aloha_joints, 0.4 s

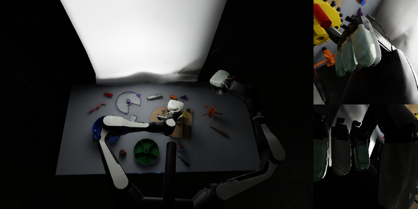R joints 7 -55 88 33 -41 -121, 539 -273 209, -25 34 -91, -82 -57 1, 0, tips 44 82 60, 46 61 67, 19 76 -1, 32 72 -13, 47 73 -29. L joints 19 -94 60 81 62 -32, 417 -65 84, -4 -40 -91, 100 -9 0, 24, tips 15 -95 66, 20 -48 72, 9 -76 -4, 27 -74 -14, 44 -77 -30. Camera -31 42 1209, 42 2 -91, 5 -100 0
[0.338, -1.633, 1.042, 1.407, 1.084, -0.563, 0.25, 0.015, -0.095, 0.066, 0.020, -0.048, 0.072, 0.009, -0.076, -0.004, 0.027, -0.074, -0.014, 0.044, -0.077, -0.030, 0.127, -0.964, 1.539, 0.584, -0.719, -2.110, 0.00, 0.044, 0.082, 0.060, 0.046, 0.061, 0.067, 0.019, 0.076, -0.001, 0.032, 0.072, -0.013, 0.047, 0.073, -0.029]

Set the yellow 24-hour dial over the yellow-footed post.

[0.344, -1.626, 1.034, 1.410, 1.090, -0.566, 0.08, 0.015, -0.095, 0.066, 0.020, -0.048, 0.072, 0.009, -0.076, -0.004, 0.027, -0.074, -0.014, 0.044, -0.077, -0.030, 0.127, -0.964, 1.539, 0.584, -0.719, -2.110, 0.00, 0.044, 0.082, 0.060, 0.046, 0.062, 0.067, 0.019, 0.076, -0.001, 0.032, 0.072, -0.013, 0.047, 0.073, -0.029]
